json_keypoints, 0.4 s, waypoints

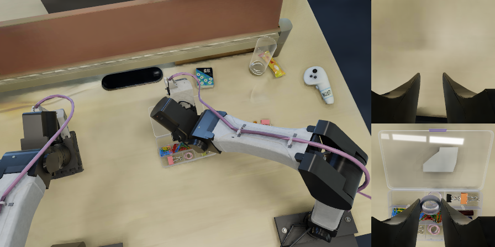R 320 7 77, 64 10 -76, 12 -99 -3, 28. L 240 303 109, 39 5 -92, 11 -99 0, 30. Camera 3 43 868, 38 -6 -92, -16 -99 0
{"right": {"points": [243.9, -5.1, 169.0, 317.5, 30.4, 77.9, 323.2, -16.9, 76.6]}, "left": {"points": [193.7, 298.0, 219.2, 243.0, 278.5, 108.7, 237.7, 328.5, 108.9]}}

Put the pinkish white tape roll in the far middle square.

{"right": {"points": [239.8, -4.6, 146.7, 312.8, 21.2, 53.2, 316.7, -15.5, 53.4]}, "left": {"points": [193.6, 298.0, 219.0, 242.9, 278.6, 108.5, 237.6, 328.4, 108.7]}}
